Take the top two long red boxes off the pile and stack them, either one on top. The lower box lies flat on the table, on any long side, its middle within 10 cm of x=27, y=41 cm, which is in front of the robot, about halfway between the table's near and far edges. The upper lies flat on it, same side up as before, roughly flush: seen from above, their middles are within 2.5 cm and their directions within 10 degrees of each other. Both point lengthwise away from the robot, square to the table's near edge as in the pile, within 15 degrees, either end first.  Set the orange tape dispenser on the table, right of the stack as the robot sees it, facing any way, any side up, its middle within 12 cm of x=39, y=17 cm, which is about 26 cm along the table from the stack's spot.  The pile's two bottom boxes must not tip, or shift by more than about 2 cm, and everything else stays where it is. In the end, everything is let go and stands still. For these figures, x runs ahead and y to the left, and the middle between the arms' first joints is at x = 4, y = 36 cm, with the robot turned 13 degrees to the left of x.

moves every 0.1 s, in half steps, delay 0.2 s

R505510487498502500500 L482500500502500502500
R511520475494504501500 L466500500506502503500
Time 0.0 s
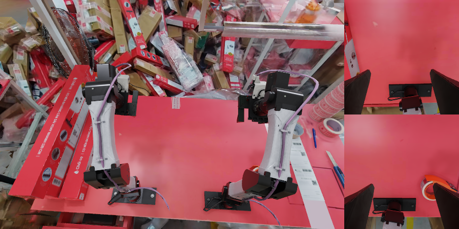C556 R582657347501589546600501496087 L451657354504589546600499492087

R518530460494506501493 L438500503511502505500
R521528451496508500493 L426494506515506506500
R518518458500506500495 L438490505517510506500
R518520460498506500492 L440492506517512506500
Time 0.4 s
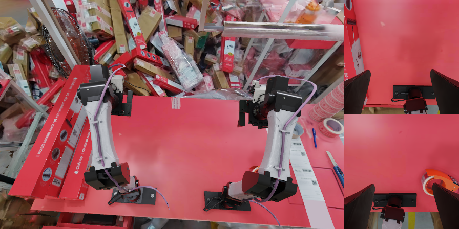C556 R584663342501592540600502493083 L443658355501588548600502496087

R520526460496508500492 L437496509515514504500
R521534453494510503500 L427498514515512504500
R515520468500506500500 L451500513510514503500
R514520466500506500493 L452496517513514505500
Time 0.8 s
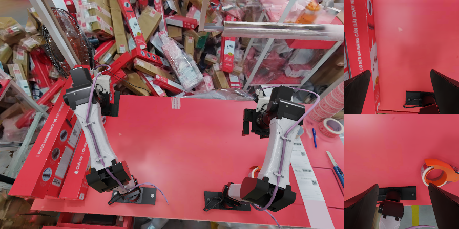C556 R587668334502594534599502487073 L430657355497584554600506497087

R518524464498506500493 L442484520519512508500
R521532453494508501500 L426474520523510510500
R517522468 L447478516517512506500
R518524466498506498493 L446478518519512508500
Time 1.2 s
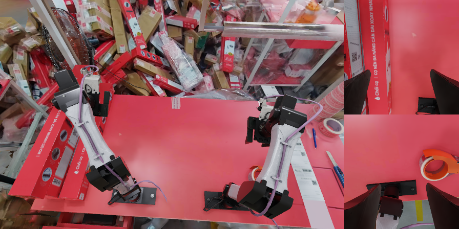C556 R591675326503596528598503481066 L417657357493580560599511497087

R524530457496508496493 L436474521521512510500
R528536447492510497495 L422474520523510512500
R529540449492508497493 L420478521521512512500
R529542451492508497493 L420478521523512512500
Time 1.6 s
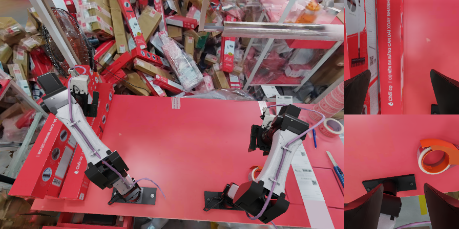C556 R593680320503597523597503476059 L408656358491576564599514497087

R525544451492506497500 L420474521523512512500
R523550455492506497495 L420474521523512512500
R522556459494504497495 L420476521523514512500
R518556464494504497500 L424480520521512512500
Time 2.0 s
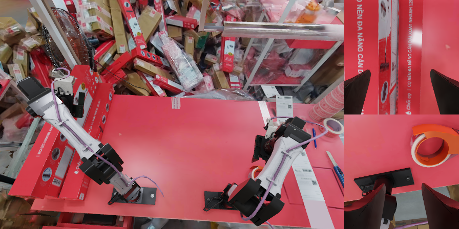C556 R597688311503599516595502470052 L393656359488571570598519498087

R512534477 L454480517517512508500
R509526487 L469494515513512505500
R509524493 L475500513513510505500
R507528491 L471508511510508503500
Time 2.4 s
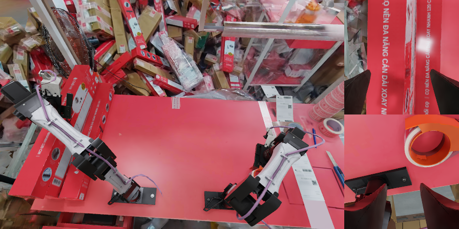C556 R599697306503599512595501468048 L381657361487566574598522497087

R505524493500502498500 L479520506506506499500
R506520495 L483528506504508496500
R506516495 L485528506504506496500
R506512495 L488520505506506497500
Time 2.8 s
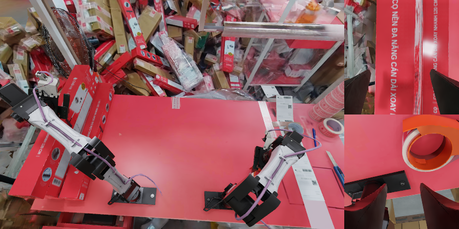C556 R600702305503599511595501468048 L377658362486563576597525498087

R506510499 L490514505506506497500
R507510505 L490510505506506499500
R505514506 L488508505506504501500
R503516506504502500500 L488512505504504500500
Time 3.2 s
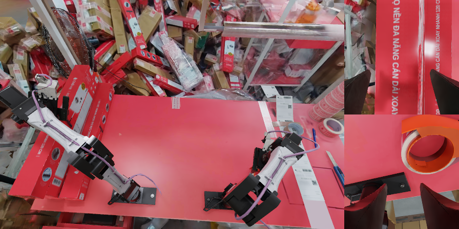C556 R600704304503599511595501467048 L375661362486563576597524497087

R502510504 L494510505
R500504504 L496506504
R502502504 L496504504504504500500
R502502504 L496502502504504500500
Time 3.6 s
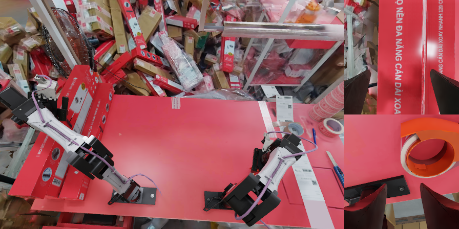C556 R600706305504599512595500467048 L374662362486563577597525498087

R502502504 L498504502504504500500
R502502504 L498504502
R502502504
R500502504 L498500502504504500500
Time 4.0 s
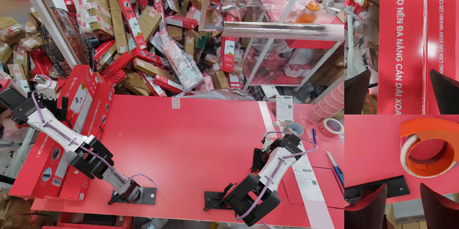C556 R600706305504599512594500467048 L373662362486562577597525498087

R498500504 L498500502504504500500
R498500504 L498500502504504500500
R498500504 L498500502504504500500
R498500504 L498500502504504500500
R498500504
hold
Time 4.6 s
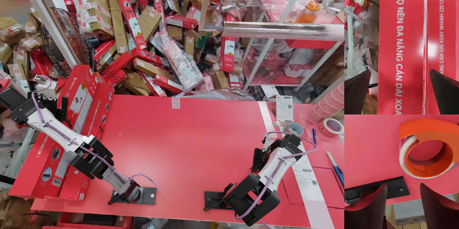C556 R601706305504599512594500467048 L373662362486562577597525498087

hold
hold
hold
hold
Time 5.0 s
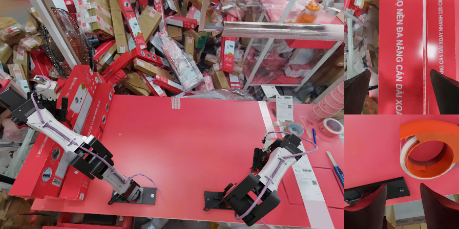C556 R601706305504599513594501467048 L373662362487561578597525496087

hold
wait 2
R498512500498500500500 L502514496500502500500
R496524500496500502500 L505528493500506498500
R498534500494500503500 L507536491
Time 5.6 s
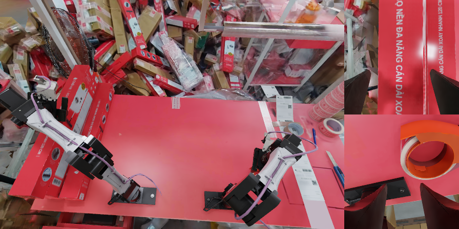C556 R601706305504599513594501467048 L373663363488561578597525496087

R500536502 L506528495
R500540504 L500526500500502502500
R498544502 L496526500500500498500
R496546498 L488516501
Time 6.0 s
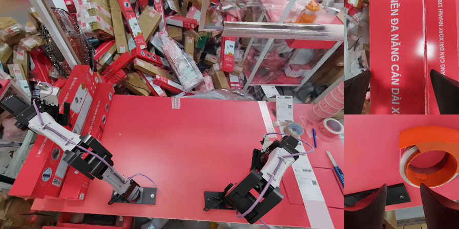C556 R601713306503599513594501466048 L372670362490561578597524494087

R493544495 L484504502500500496500
R493538495 L486504501500498484500
R493530495 L490498503504498477500
R496522496 L494500505505498471500
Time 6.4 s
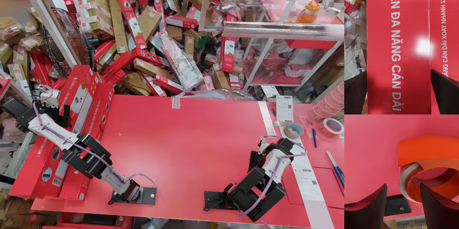C556 R601720306503599513594501466048 L371676362493564577598518494087

R498518496 L496508504503496468500
R498516496 L498504504503496474500
R498516496 L499494508504498481500
R498510496496498498460 L501484508505498491478
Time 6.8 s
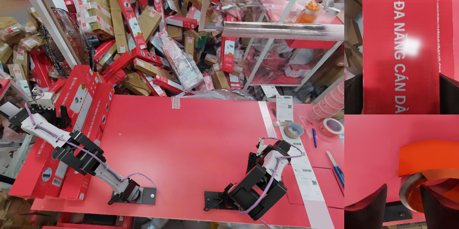C556 R601723306503599512594502466048 L370680361502565576600503495087

R498506496496498498460 L499484506504500496478
R498502498496498498471 L496484504504498500485
R496502498498498500483 L494484505504498502488
R496502498498498500483 L496484504504498502489
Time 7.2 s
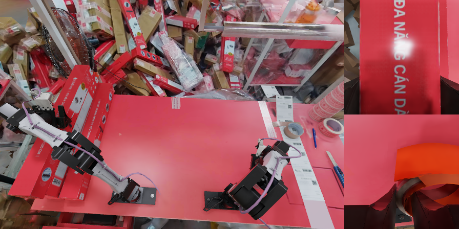C556 R601725306503599512594501466018 L371680362506564577600497495076

R496502498498498500483 L496484504504498502490
R496502498 L496484504504498502490
R505470506502498496490 L503440512511502505490
R514438515505498491490 L512394519517504508490
R516412522507496489490 L537384522517504508490
R522396532510496485490 L561380526515504512490
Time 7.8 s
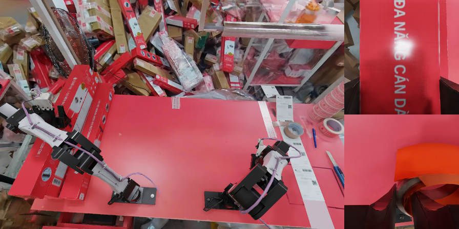C556 R600723305501600510594503466018 L371679362508564576600495495075

R522396532512496485490 L581386524513504511490
R505414544509490487490 L603390527515504512490
R494430559505486491490 L616402528517504512490
R485438570503482492490 L618420528515502510490
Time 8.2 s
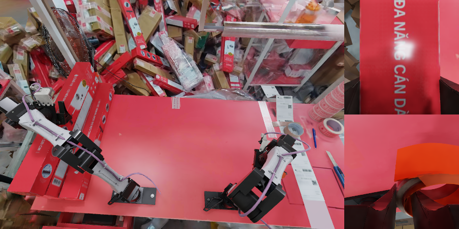C556 R601712308502599512595502468018 L375675364507564576600496495075

R495454549503492494490 L587436519513500507490
R489464551503490492490 L581446520510498503490
R480470560503488492490 L581450525511498505490
R472470575503482492490 L592452528509496507490
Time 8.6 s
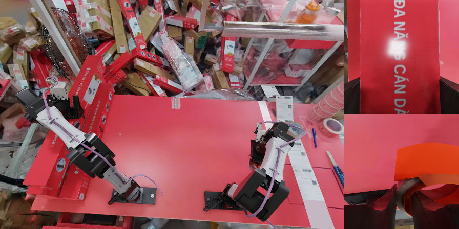C556 R597706317501599513597502478018 L390670369507562578600498492075

R486470558505490491490 L579444524511500507490
R482472556505490491490 L575442528513498507490
R473474563507488491490 L572446535515498506490
R462476575507482491490 L581452540513494507490
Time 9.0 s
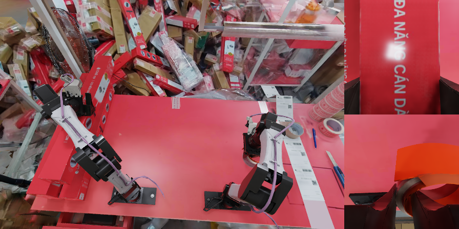C556 R591705325499599513599503487018 L401672374508564577600497492075

R478476559507488489490 L569450527513496505490
R478478555509490489490 L562454532513496505490
R470480558509490489490 L555460540513494505490
R459482567509486491490 L556466550511492505490
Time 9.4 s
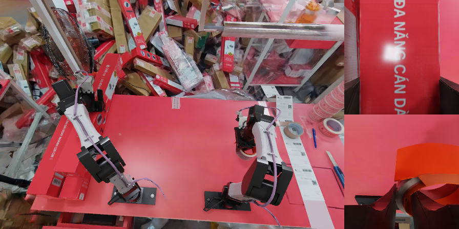C556 R584705333497599512600503497018 L411675380509564577600497491075

R470480558507490491490 L552466539508496503490
R470486554509490491490 L553470543510496503490
R464490556509488491490 L552476553511494505490
R454496561509486491490 L557482562508492503490
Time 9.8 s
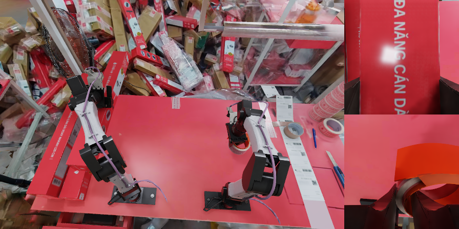C556 R576706341496599512600503506018 L420676388508563577600498491075

R467492550509490491490 L547482547506494501490
R482510534507494491490 L547472545510494501490
R490528523505496491490 L548454553517492504490
R489550513501496492490 L555442563519490506490
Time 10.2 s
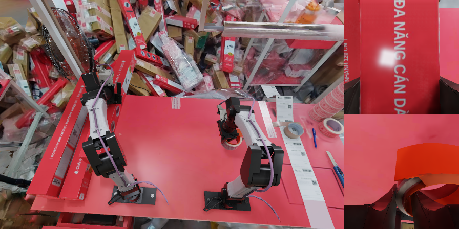C556 R568709347495599512599503514018 L429680396509565576600497491075

R491546495493496493490 L551444549517494504490
R499538492495498492490 L553444547517494504490
R504528504501500492490 L556432552523492506490
R505528506503500492490 L562428556525490505490
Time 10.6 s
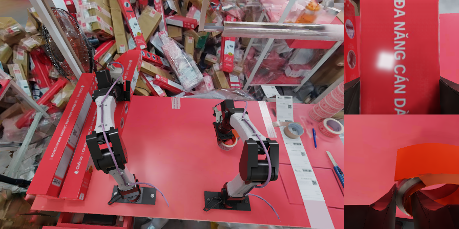C556 R566717348495599511599503516018 L439683402509565575599497490075

R506522499499500492490 L553428547523492504490
R506518499499500492490 L558430538520490502490
R506516501501498492490 L560426538520490502490
R506516503503498492490 L571420541525488503490
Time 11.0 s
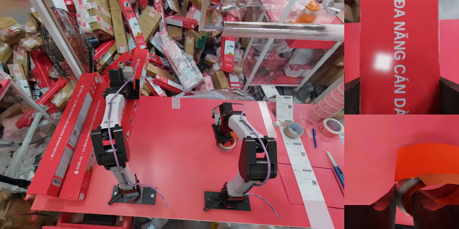C556 R566721348495599512599503516018 L448685406509565576599498490075

R506512501501498492490 L558416538524490501490
R506506499499498492490 L562414530524490501490
R506504499499498492490 L565414525524488501490
R506504497499498492490 L573414522524486501490
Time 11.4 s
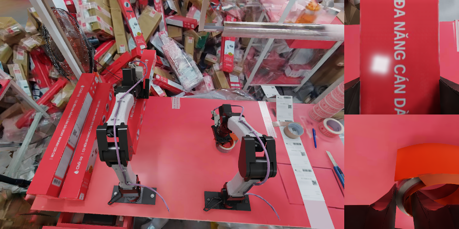C556 R566724348495599512599503515018 L461687409509566575599498489075

R506504497499498492490 L559414522526488499490
R506504499499500492529 L557416510524490497490
R506506497499500492529 L556420498524488499490
R506506497497500492524 L563424485522486500490
